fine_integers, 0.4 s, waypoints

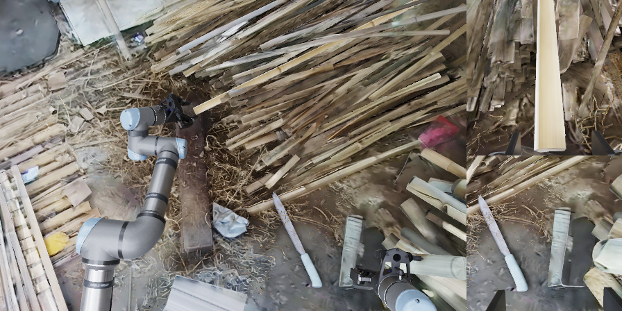R 369 -358 418, 47 2 -88, 2 -100 -1, 87. L 995 282 168, 56 -61 -56, -81 -54 -24, 67. Camera 81 2 1591, 45 5 -89, 12 -99 0
36883,-35776,41790,-30376,-312,-7523,8704,99518,28167,16794,21906,-13567,13189,6661

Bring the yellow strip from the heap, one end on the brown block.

36883,-35775,41791,-30376,-312,-7523,8703,103307,24313,13751,21932,-13521,13192,6625
